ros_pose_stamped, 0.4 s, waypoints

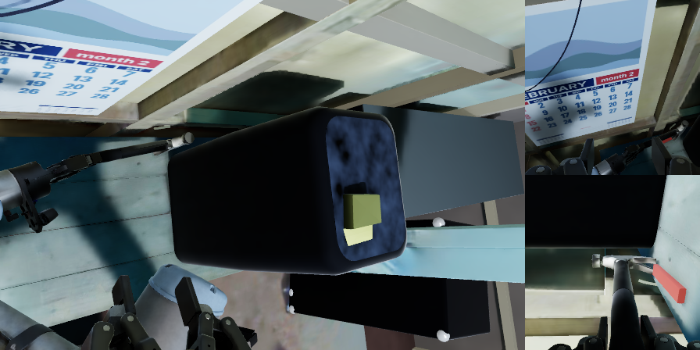R 586 -100 93, 37 -93 -7, -7 5 -100, 32. L 375 52 708, 73 -13 -67, -18 -98 -1, 54. Camera 429 209 1044, 10 -64 -76, -7 -76 64
right_pose: {position: {x: 0.5860, y: -0.0998, z: 0.0934}, orientation: {x: -0.154, y: 0.715, z: -0.672, w: 0.115}}
right_gripper: {position: 0.0319}
left_pose: {position: {x: 0.3745, y: 0.0521, z: 0.7076}, orientation: {x: 0.910, y: -0.083, z: 0.406, w: 0.034}}
left_gripper: {position: 0.0544}

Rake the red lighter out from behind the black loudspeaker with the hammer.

right_pose: {position: {x: 0.5783, y: -0.0789, z: 0.0913}, orientation: {x: -0.156, y: 0.714, z: -0.672, w: 0.117}}
right_gripper: {position: 0.0004}
left_pose: {position: {x: 0.3745, y: 0.0522, z: 0.7075}, orientation: {x: 0.910, y: -0.083, z: 0.406, w: 0.034}}
left_gripper: {position: 0.0541}
